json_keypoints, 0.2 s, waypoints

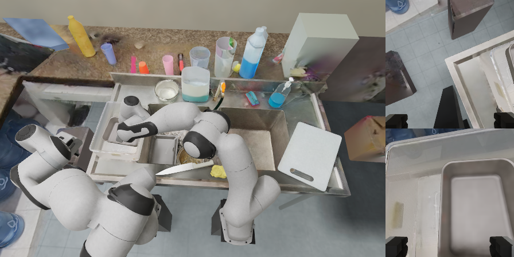R 372 395 169, -7 36 -93, 99 -11 -12, 76. L 118 547 313, 0 0 -100, 93 -38 0, 78. Camera -178 -27 1195, 50 3 -87, 6 -100 0
{"right": {"points": [380.9, 351.7, 280.7, 325.3, 400.4, 174.8, 419.7, 389.7, 163.5]}, "left": {"points": [118.4, 547.0, 432.9, 163.7, 528.3, 313.0, 72.9, 565.1, 312.9]}}

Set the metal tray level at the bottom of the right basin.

{"right": {"points": [378.0, 364.0, 270.1, 323.9, 412.1, 162.7, 420.3, 399.9, 153.1]}, "left": {"points": [118.2, 546.9, 433.0, 163.6, 528.3, 313.0, 72.7, 564.9, 312.9]}}
